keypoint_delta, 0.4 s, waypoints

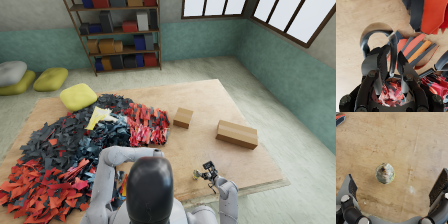R 292 1116 400, -38 57 73, 89 -1 46, 121. L -95 1179 416, -9 100 0, -100 -9 1, 11. Camera 1324, 1 75 66, 100 -1 0

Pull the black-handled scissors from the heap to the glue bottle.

R500500500 L566519468467485541443492534
